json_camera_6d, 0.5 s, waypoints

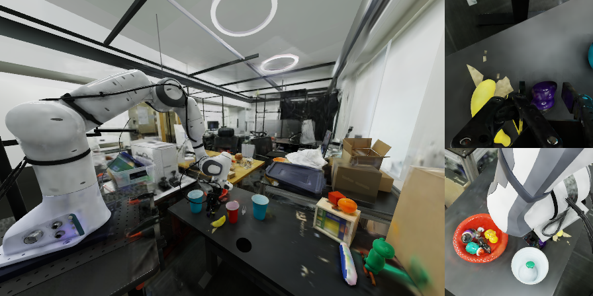R -76 381 736, -28 96 2, -48 -16 86, 49. Camera 559, -1 -98 -21
{"arm": {"position": [-0.076, 0.381, 0.736], "rotation": [-0.830, -0.235, -0.506, -0.482, -0.157, 0.862], "gripper": 0.049}}

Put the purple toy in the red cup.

{"arm": {"position": [-0.069, 0.397, 0.743], "rotation": [-0.814, -0.232, -0.533, -0.507, -0.163, 0.846], "gripper": 0.050}}
